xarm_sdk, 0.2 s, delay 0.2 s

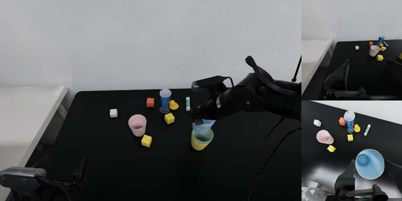R 317 -132 208, 39 11 -92, 28 -96 1, 75. L 175 282 205, 93 -10 -35, -10 -99 2, 100. Camera 20 33 629, 66 2 -75, -1 -100 -4
right.set_servo_cartesian([317.1, -132.3, 208.1, 179.5, -23.6, 16.5])
right.set_gripper_position(638)
left.set_servo_cartesian([174.6, 281.8, 205.3, 176.5, -69.3, -2.5])
left.set_gripper_position(850)

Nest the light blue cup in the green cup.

right.set_servo_cartesian([310.9, -142.6, 200.8, 179.9, -24.8, 18.9])
right.set_gripper_position(583)
left.set_servo_cartesian([174.6, 281.8, 205.5, 176.4, -69.3, -2.4])
